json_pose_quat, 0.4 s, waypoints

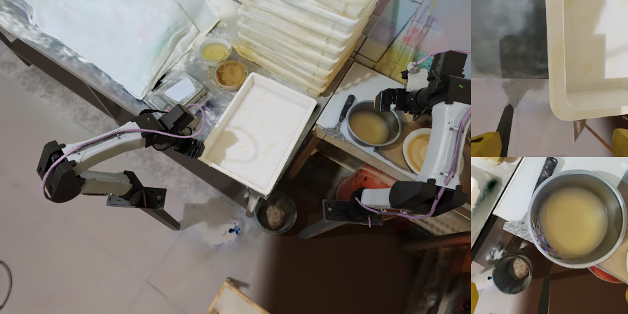R 273 -441 305, 45 0 -89, 0 -100 0, 94. L 169 202 124, 21 -31 -93, -43 -88 20, 69. Camera -223 24 1003, 38 2 -92, 7 -100 1
{"right": {"position": [0.273, -0.441, 0.305], "rotation": [0.001, 0.973, 0.002, 0.232], "gripper": 0.094}, "left": {"position": [0.169, 0.202, 0.124], "rotation": [0.133, 0.960, -0.205, 0.139], "gripper": 0.069}}

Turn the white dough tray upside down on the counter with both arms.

{"right": {"position": [0.254, -0.406, 0.282], "rotation": [-0.012, 0.978, -0.004, 0.208]}, "left": {"position": [0.205, 0.157, 0.038], "rotation": [0.139, 0.959, -0.191, 0.155], "gripper": 0.068}}
